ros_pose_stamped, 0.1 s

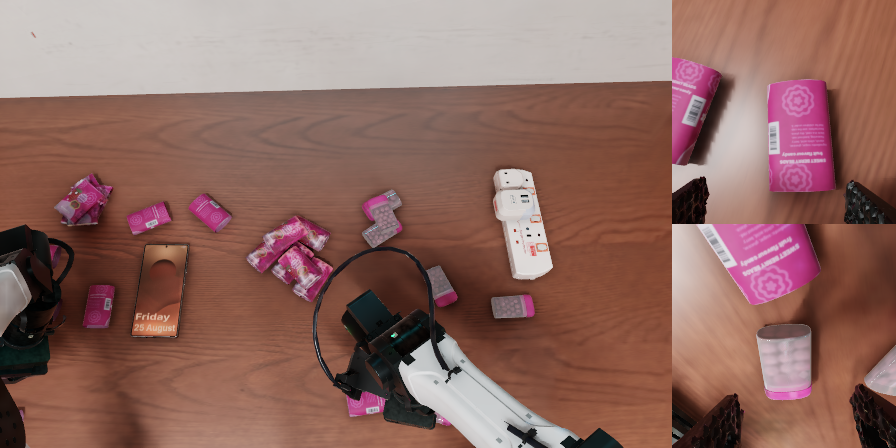R 162 -171 69, -7 -20 -98, 96 -27 -1, 55. L 238 440 58, -26 54 -80, 94 32 -9, 60. Camera 53 -43 920, 42 -2 -91, -3 -100 0
right_pose: {position: {x: 0.1622, y: -0.1711, z: 0.0688}, orientation: {x: 0.791, y: 0.602, z: -0.089, w: 0.061}}
right_gripper: {position: 0.0547}
left_pose: {position: {x: 0.2384, y: 0.4399, z: 0.0584}, orientation: {x: -0.565, y: -0.762, z: -0.149, w: 0.280}}
left_gripper: {position: 0.0603}

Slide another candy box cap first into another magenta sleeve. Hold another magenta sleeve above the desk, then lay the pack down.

right_pose: {position: {x: 0.1570, y: -0.1736, z: 0.0647}, orientation: {x: 0.785, y: 0.609, z: -0.092, w: 0.063}}
right_gripper: {position: 0.0546}
left_pose: {position: {x: 0.2439, y: 0.4522, z: 0.0649}, orientation: {x: -0.523, y: -0.781, z: -0.184, w: 0.287}}
left_gripper: {position: 0.0610}
